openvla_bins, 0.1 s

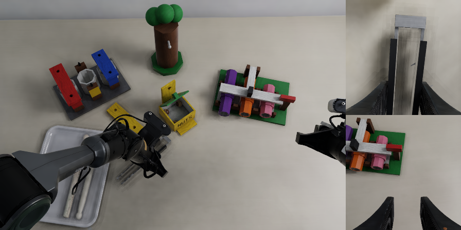R 331 36 684, 7 -24 97, 99 11 -4, 27. L -67 111 860, 15 26 95, 72 63 -28, 31. Camera 856, 0 -41 -91

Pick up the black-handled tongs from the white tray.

128 128 128 128 128 128 72 128 129 130 128 128 128 80
